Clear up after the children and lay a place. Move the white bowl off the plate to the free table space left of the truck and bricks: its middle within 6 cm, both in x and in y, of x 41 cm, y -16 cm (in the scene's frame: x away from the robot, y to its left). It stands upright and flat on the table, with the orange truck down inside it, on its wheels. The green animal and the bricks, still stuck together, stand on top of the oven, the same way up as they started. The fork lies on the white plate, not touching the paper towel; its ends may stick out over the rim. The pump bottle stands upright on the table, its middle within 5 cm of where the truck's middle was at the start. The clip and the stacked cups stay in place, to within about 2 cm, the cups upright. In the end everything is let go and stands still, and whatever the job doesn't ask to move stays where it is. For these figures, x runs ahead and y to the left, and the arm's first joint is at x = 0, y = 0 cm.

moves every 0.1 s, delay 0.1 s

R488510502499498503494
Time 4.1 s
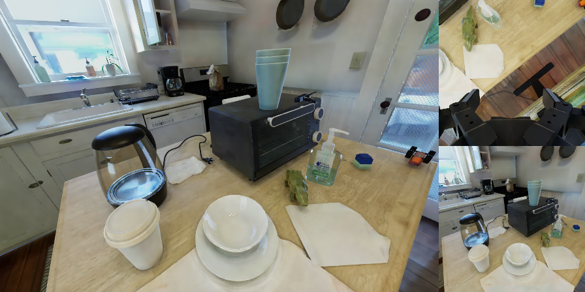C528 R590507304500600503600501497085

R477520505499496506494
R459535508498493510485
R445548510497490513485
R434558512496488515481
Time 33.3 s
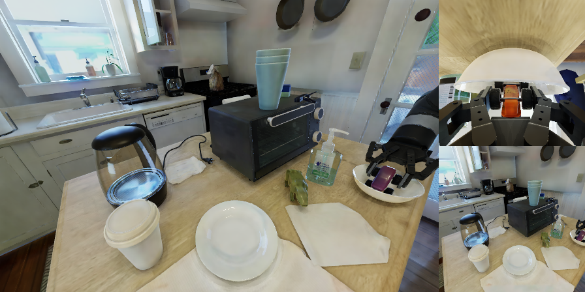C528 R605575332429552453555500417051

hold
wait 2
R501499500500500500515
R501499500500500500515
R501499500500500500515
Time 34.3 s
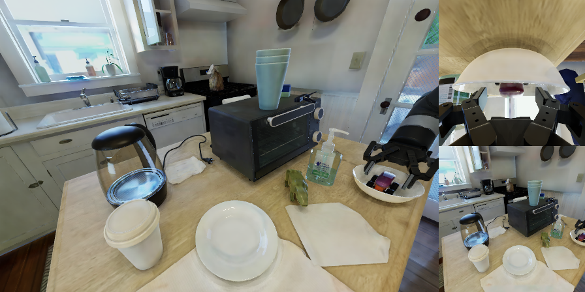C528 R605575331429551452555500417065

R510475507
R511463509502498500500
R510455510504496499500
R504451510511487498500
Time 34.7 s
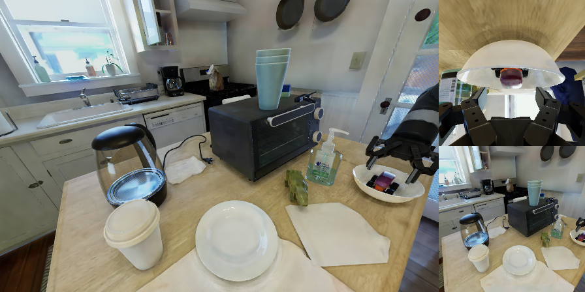C528 R607570333429551452556500417066

R499449509518478497500
R492447508525469496500
R487445507529462495500
R482445507532458494500
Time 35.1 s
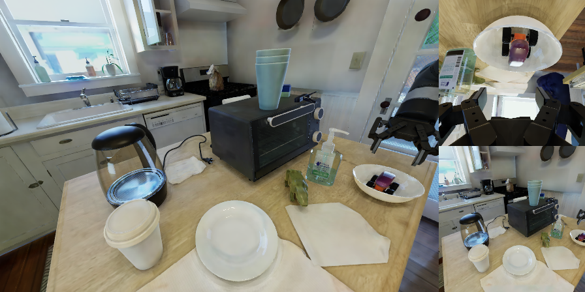C528 R607559335438559449568508427066

R479445507533456494500
R475449508534456494500
R471453510534456494500
R466459512535455494500
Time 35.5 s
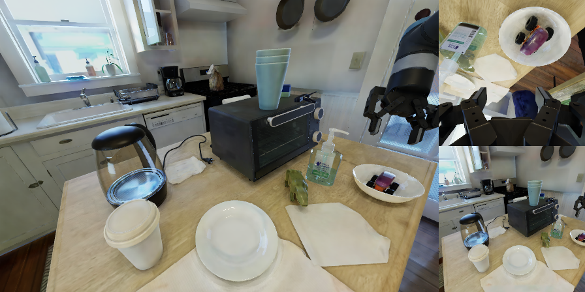C528 R602546336460576449589520459066

R463464513535455494500
R457470515535455494500
R453475517535455494500
R449481518534456495495
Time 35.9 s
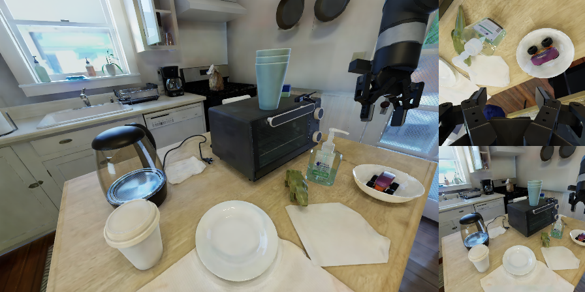C528 R594538339481590461598521501066

R447486519534457495495
R450489517530462495494
R455492515526466496490
R463494511521473496500
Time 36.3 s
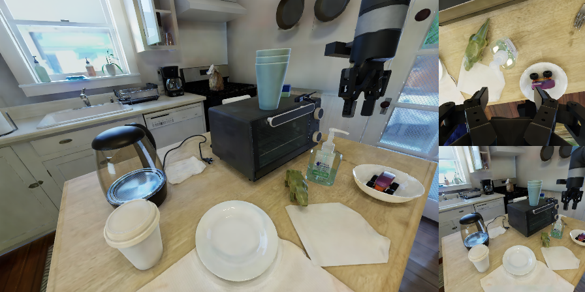C528 R582534344495599484591511540062

R471496508516479497500
R480498505511486498500
R488499503507492499500
R493499501504495500500
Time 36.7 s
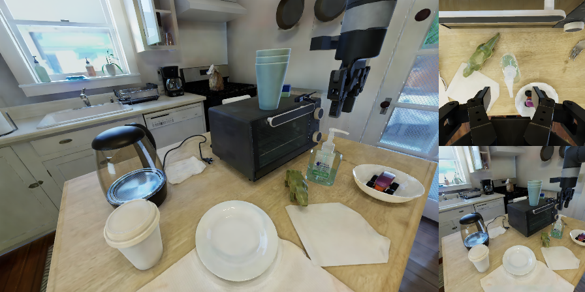C528 R575533346500600498582502557056

R496499500
R498500500
hold
hold
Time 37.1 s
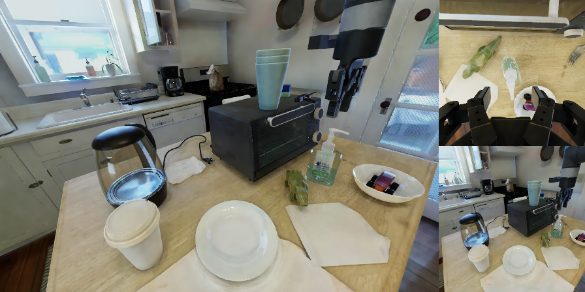C528 R574533347500600500580500560056

hold
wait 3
R500513499
R500526499
R500534500
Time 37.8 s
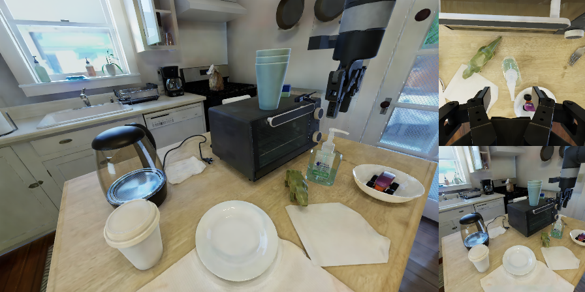C528 R574534347500600501580500560056

R499538500
R500539500
R500538500
R500538500
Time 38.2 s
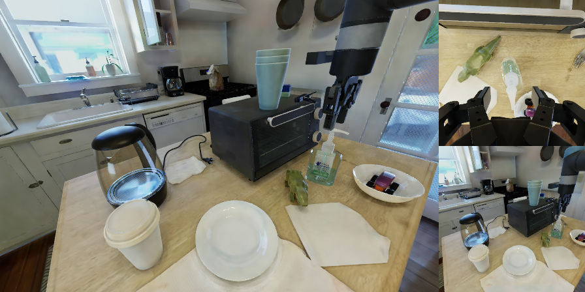C528 R573542346500600501580500560056

R500537500
R500536500
R500534500
R500530500
